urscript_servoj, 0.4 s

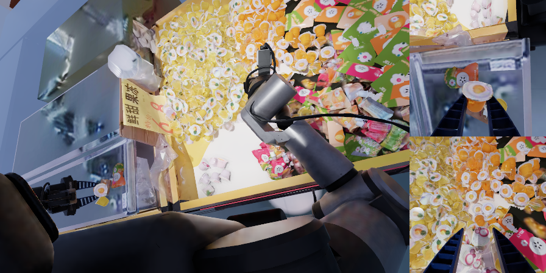R joints -15 -22 16 -101 174 -59 136, 491 -212 192, 70 1 -71, -24 -94 -25, 47. L joints -26 132 -60 -116 -29 -39 36, 240 414 367, 18 -30 -94, -98 6 -20, 28. Camera 75 -272 853, 37 41 -84, -17 -86 -49
servoj([-0.2563, -0.3835, 0.2740, -1.7619, 3.0449, -1.0243, 2.3724]) # right
rq_move(137) # right
servoj([-0.4517, 2.3094, -1.0555, -2.0278, -0.5096, -0.6798, 0.6340]) # left
rq_move(186) # left

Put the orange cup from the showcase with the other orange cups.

rq_move(134) # right
servoj([-0.4185, 2.2515, -0.9119, -2.1088, -0.5554, -0.6354, 0.4846]) # left
rq_move(204) # left
